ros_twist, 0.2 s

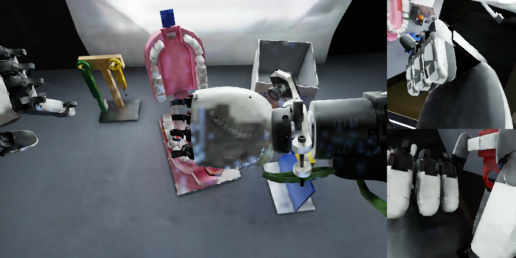R 395 22 167, 16 24 -96, -5 -97 -25, 32, tips 38 101 70, 40 44 76, 25 72 4, 39 72 -9, 54 69 -26. L 405 274 207, -1 -40 -92, 34 -87 37, 54, tips 28 -109 71, 31 -32 74, 17 -69 6, 32 -69 -7, 46 -70 -20. Camera 180 42 485, 59 3 -81, -1 -100 -5

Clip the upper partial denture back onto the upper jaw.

right_twist: {linear: {x: -0.013, y: 0.081, z: -0.049}, angular: {x: -0.13, y: -0.20, z: 0.30}}
right_gripper: {position: 0.000}
right_thumb: {thumb_x: 0.000, thumb_y: 0.000, thumb_z: 0.000}
right_index: {index_x: 0.000, index_y: 0.000, index_z: 0.000}
right_middle: {middle_x: 0.000, middle_y: 0.000, middle_z: 0.000}
right_ring: {ring_x: 0.000, ring_y: 0.000, ring_z: 0.000}
right_little: {little_x: 0.000, little_y: 0.000, little_z: 0.000}
left_twist: {linear: {x: 0.000, y: 0.000, z: 0.000}, angular: {x: 0.00, y: 0.00, z: 0.00}}
left_gripper: {position: 0.059}
left_thumb: {thumb_x: 0.000, thumb_y: 0.000, thumb_z: 0.000}
left_index: {index_x: 0.000, index_y: 0.000, index_z: 0.000}
left_middle: {middle_x: 0.000, middle_y: 0.000, middle_z: 0.000}
left_ring: {ring_x: 0.000, ring_y: 0.000, ring_z: 0.000}
left_little: {little_x: 0.000, little_y: 0.000, little_z: 0.000}
